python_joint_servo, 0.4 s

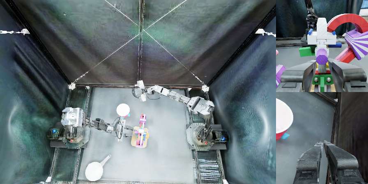R joints -38 20 2 -118 -28 71, 292 58 177, 12 83 -55, 87 18 46, 0. L joints 7 14 57 14 -71 -4, 1 22 135, -13 -99 -2, -99 13 0, 19. Camera -219 16 1240, 44 -1 -90, 1 -100 1
right.servo_j([-0.667, 0.351, 0.039, -2.067, -0.488, 1.245])
right.gripper.move(0.000)
left.servo_j([0.116, 0.241, 0.987, 0.251, -1.242, -0.062])
left.gripper.move(0.019)

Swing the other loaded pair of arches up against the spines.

right.servo_j([-0.778, 0.404, 0.068, -2.065, -0.662, 1.169])
left.gripper.move(0.008)
